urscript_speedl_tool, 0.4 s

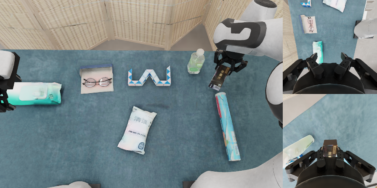R 364 797 455, -6 98 -17, 87 -3 -50, 41. L -388 580 247, 0 100 1, 3 1 -100, 85. Camera 903, 0 92 39, 100 0 0

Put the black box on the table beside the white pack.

speedl(in_tool([-0.111, -0.027, 0.026, -0.02, 0.01, -0.12]), a=5) # right
rq_move(253) # right
speedl(in_tool([0.000, 0.000, 0.000, 0.00, 0.00, 0.00]), a=5) # left
rq_move(0) # left
